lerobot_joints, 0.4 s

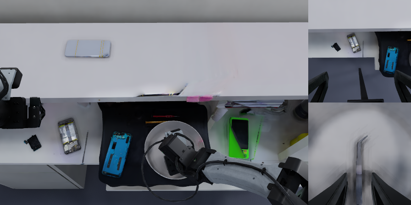R joints 52 100 50 -18 13 29, 251 -55 16, 39 14 -91, 34 -94 0, 37. L joints 13 78 98 -85 7 10, 274 353 314, 45 -2 -89, 1 -100 3, 98. Camera 5 42 856, 49 -3 -87, -1 -100 3
{"right_j1.pos": 51.5, "right_j2.pos": 100.4, "right_j3.pos": 49.5, "right_j4.pos": -17.7, "right_j5.pos": 12.7, "right_j6.pos": 29.3, "right_grip.pos": 38, "left_j1.pos": 13.4, "left_j2.pos": 77.9, "left_j3.pos": 98.5, "left_j4.pos": -84.9, "left_j5.pos": 7.1, "left_j6.pos": 10.5, "left_grip.pos": 100}

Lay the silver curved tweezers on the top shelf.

{"right_j1.pos": 51.3, "right_j2.pos": 101.8, "right_j3.pos": 49.5, "right_j4.pos": -16.6, "right_j5.pos": 12.3, "right_j6.pos": 28.9, "right_grip.pos": 38, "left_j1.pos": 13.4, "left_j2.pos": 77.9, "left_j3.pos": 98.5, "left_j4.pos": -84.9, "left_j5.pos": 7.1, "left_j6.pos": 10.5, "left_grip.pos": 100}
